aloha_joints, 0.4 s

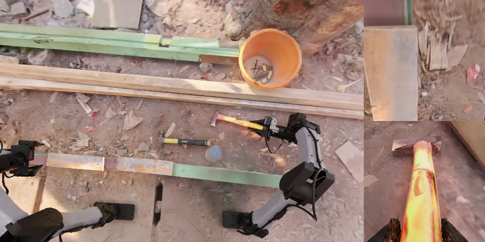R joints -23 139 105 -75 -68 -111, 442 -328 82, 26 90 -36, 96 -28 1, 31. L joints 49 105 107 -86 8 -41, 249 567 204, 18 -1 -98, 98 0 18, 86. Camera 285 -26 914, 19 4 -98, 6 -100 -3
[0.858, 1.830, 1.870, -1.494, 0.143, -0.724, 0.92, -0.406, 2.420, 1.840, -1.315, -1.183, -1.933, 0.33]

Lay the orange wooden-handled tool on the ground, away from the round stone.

[0.858, 1.830, 1.870, -1.494, 0.143, -0.724, 0.92, -0.431, 2.449, 1.801, -1.270, -1.168, -1.948, 0.00]
